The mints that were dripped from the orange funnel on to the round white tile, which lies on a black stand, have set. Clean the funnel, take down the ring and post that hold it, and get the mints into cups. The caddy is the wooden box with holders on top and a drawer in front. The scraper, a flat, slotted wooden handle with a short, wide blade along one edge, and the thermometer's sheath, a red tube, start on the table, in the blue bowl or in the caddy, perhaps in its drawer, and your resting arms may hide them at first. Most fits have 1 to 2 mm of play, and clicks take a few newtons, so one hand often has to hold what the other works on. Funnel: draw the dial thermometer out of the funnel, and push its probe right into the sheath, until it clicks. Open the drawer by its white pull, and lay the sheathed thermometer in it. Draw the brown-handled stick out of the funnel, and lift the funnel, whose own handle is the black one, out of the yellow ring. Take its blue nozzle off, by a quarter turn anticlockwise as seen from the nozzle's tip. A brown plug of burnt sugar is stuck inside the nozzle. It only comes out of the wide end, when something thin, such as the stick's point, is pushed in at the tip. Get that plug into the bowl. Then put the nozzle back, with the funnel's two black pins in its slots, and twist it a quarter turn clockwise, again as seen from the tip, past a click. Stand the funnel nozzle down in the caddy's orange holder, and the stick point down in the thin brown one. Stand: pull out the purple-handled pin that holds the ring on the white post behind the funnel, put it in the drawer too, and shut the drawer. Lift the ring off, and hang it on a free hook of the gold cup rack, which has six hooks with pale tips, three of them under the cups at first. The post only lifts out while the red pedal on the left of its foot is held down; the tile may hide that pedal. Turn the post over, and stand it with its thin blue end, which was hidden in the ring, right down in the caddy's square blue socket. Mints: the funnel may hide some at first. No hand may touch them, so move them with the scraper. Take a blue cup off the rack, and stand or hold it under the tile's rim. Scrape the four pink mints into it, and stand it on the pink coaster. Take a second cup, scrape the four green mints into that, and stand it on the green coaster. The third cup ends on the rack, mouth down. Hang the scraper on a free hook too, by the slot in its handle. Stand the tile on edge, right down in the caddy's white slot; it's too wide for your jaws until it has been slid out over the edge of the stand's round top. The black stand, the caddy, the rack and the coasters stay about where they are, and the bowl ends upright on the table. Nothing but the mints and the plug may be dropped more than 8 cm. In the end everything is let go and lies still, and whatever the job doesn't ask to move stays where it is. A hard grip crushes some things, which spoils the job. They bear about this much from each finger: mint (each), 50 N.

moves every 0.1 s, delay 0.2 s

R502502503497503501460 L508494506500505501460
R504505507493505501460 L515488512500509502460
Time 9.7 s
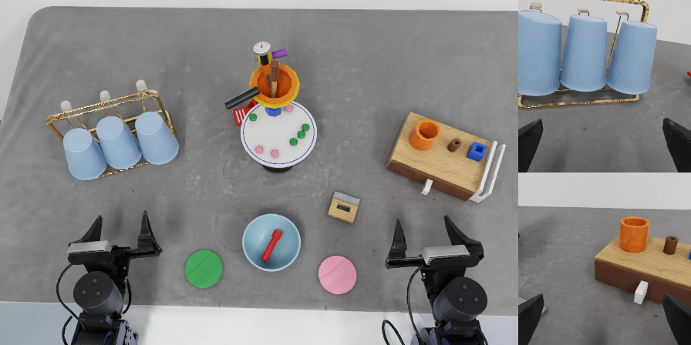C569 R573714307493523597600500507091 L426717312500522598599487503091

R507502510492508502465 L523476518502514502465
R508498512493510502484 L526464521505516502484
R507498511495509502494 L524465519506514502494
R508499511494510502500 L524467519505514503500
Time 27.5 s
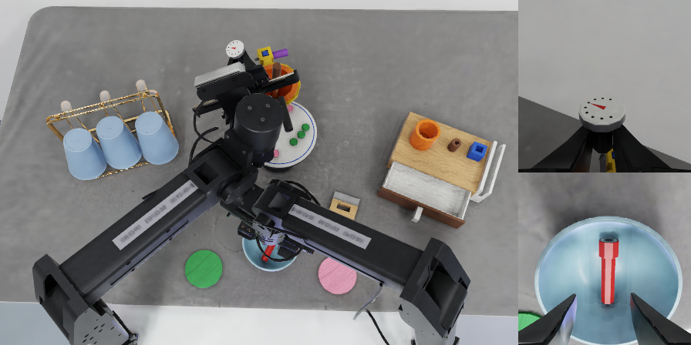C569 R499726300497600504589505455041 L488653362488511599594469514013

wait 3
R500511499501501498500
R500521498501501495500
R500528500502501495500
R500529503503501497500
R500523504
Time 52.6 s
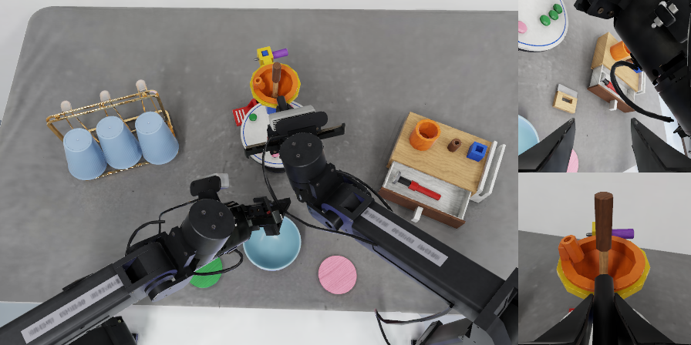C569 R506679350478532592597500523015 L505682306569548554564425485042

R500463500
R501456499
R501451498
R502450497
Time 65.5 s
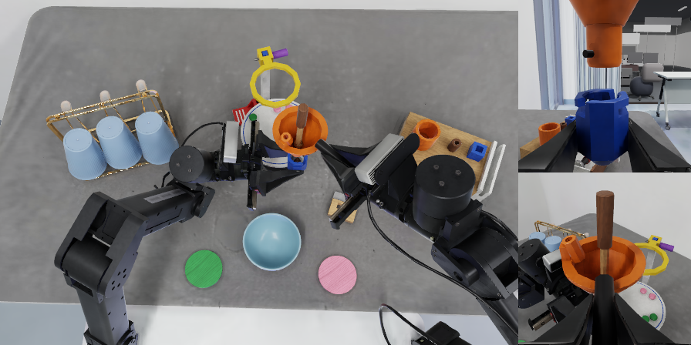C569 R521652316432534565570501572015 L515686325598482495495499400034

R491500535502497500490 L496499491501495505490
R492497530503497501490 L497501494500496504490
R494498524502497501490 L499501497521495502490
R494498522502497500490 L500500500541494502490
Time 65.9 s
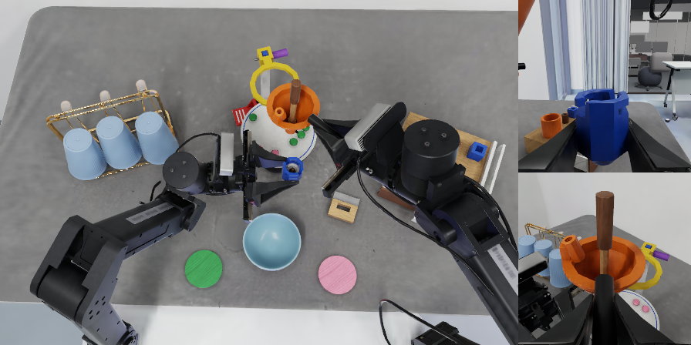C569 R518654328432534564569501573015 L513685320599489500500500400034

R493499527502498500490 L501499501553493502490
R492501532502498500490 L501498501556493502490
R492502534502497500490 L501498501556493502490
R492501533502497501490 L501499501556493502490
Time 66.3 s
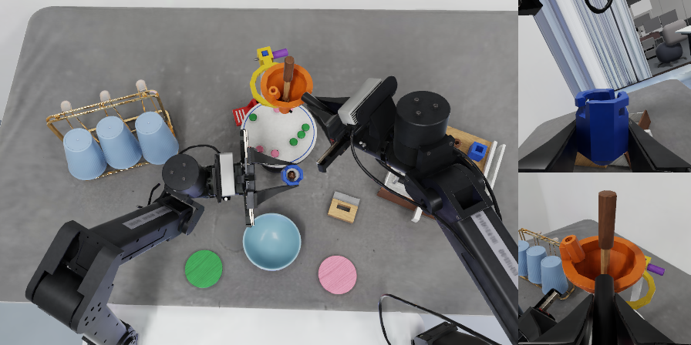C569 R516654338430532563567500574015 L513686320600491501505546412034

R493504527 L501500501556493502490
R494507522501498500490 L501500501556493502490
R495520515 L501501501553493503490
R497531510 L501501501550493503490
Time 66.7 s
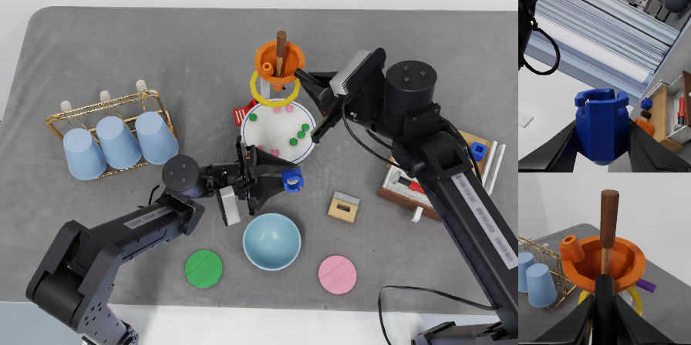C569 R514656350428531562565499576015 L513685320600491501509593464034

R497527505 L501501502536495502490
R498528504 L500500502538495502490
R499531503 L500501501546494502490
R499529502 L500501501553493502490
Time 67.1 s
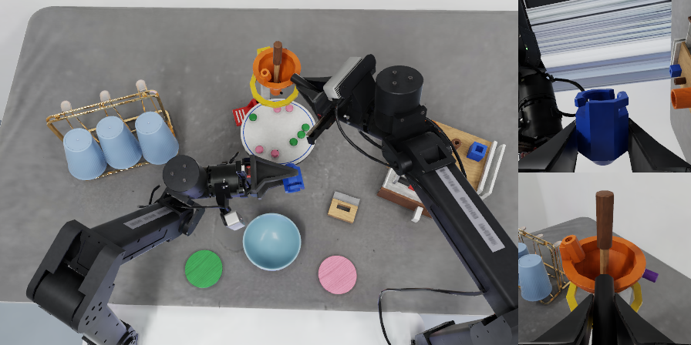C569 R513666353428532561564499577015 L513684320600492502507597521034

R499519502 L501501502555493502490
R499513502 L498510497536494505490
R499514501 L495518491517495508490
R499511501 L493526486506496510490
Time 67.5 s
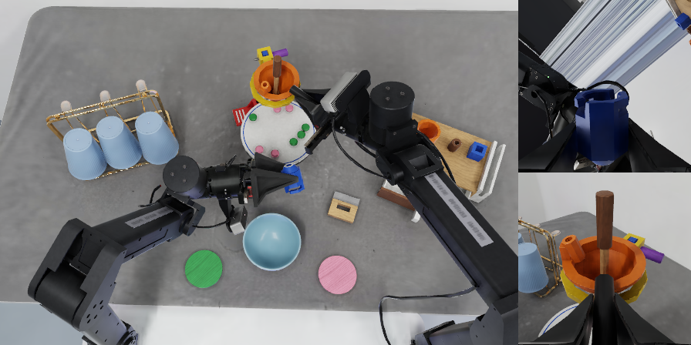C569 R513675353428531562564498577015 L513685320600492504503567574034

R499509501 L493530484504496511490
R500507501 L493529486503496510490
R500505500499499500528 L493528487504496510490
R500505500499499500528 L493530486504496510490
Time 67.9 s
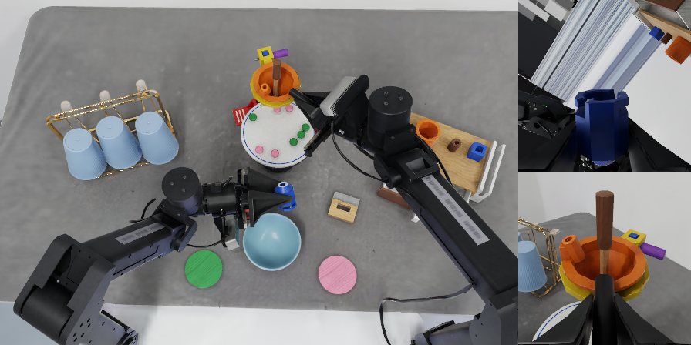C569 R513677353427530562564498577015 L510695314600504508491559580034

R499505501498500499521 L494530486503497510490
R505504496 L494531488503498509490
R510501492 L494531489504498509490
R512497491 L495527491504498508490
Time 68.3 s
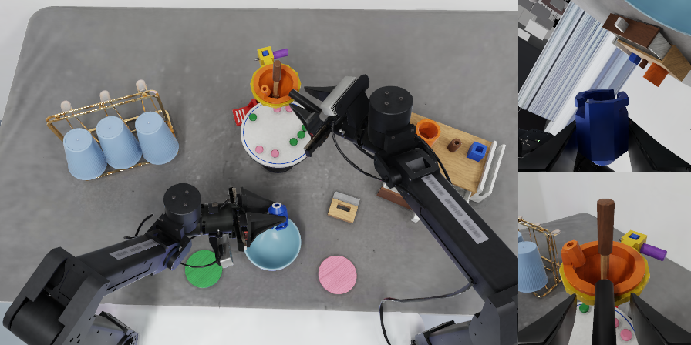C569 R513678353427530561564498577041 L507707308598517512480554582034

R513495488 L497521494503499505490
R514496487 L499515496502500503490
R513496488 L500510497502500502490
R510497490 L500507498501500502490
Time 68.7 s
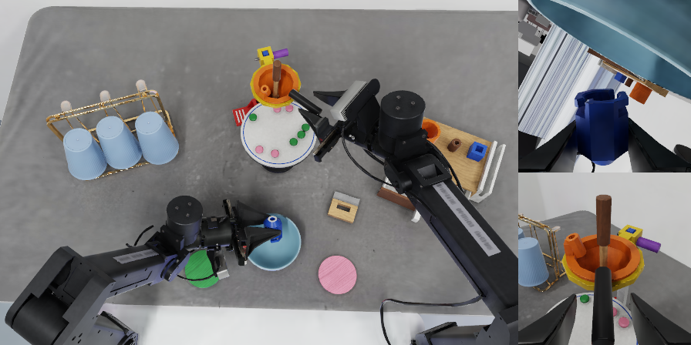C569 R518676350427530562564498577041 L505717305596526515474549583034

R507499492 L500505499
R506500493 L500503499
R506500494
R507499494
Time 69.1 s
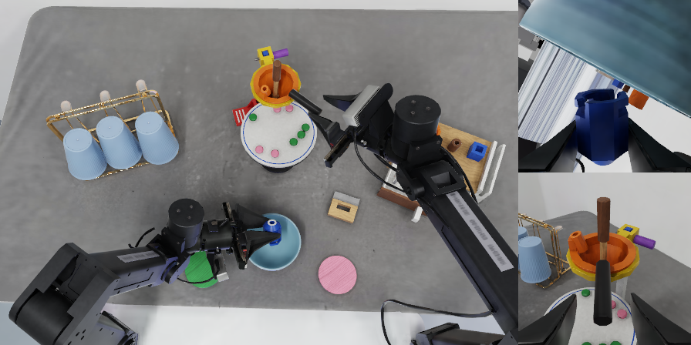C569 R521674347427530562564498577041 L504720304595528515473548584034

R507499493
R506499493
R503500495
R502501497
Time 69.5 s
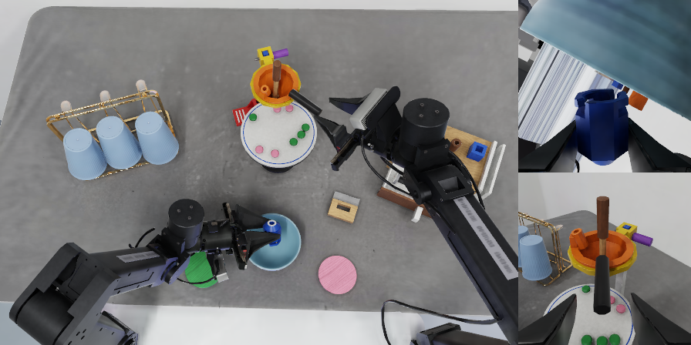C569 R524673345427530562564498577041 L504720304595528515473548584034

R501501498
R501501498
hold
hold
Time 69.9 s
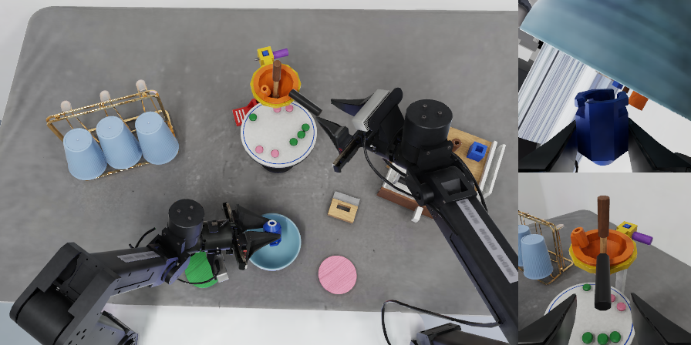C569 R524673344427531562564498577041 L504720304595528515473547584034

hold
hold
hold
R492495507498500497500
R484490513495500494500
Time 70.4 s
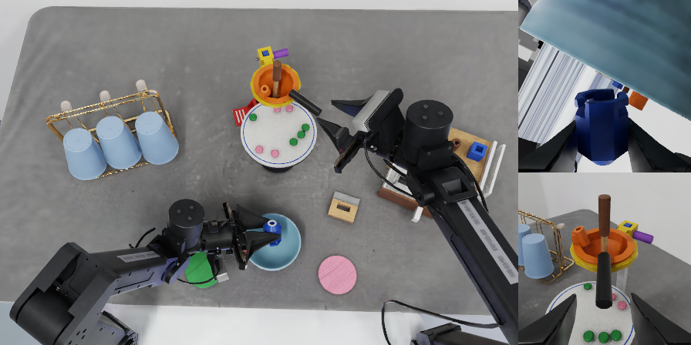C569 R524673344427531561564499577041 L504720304595528515473548584034

R481489516494501492500
R482493515493501492500
R484495514493501492500
R487496512494501493500
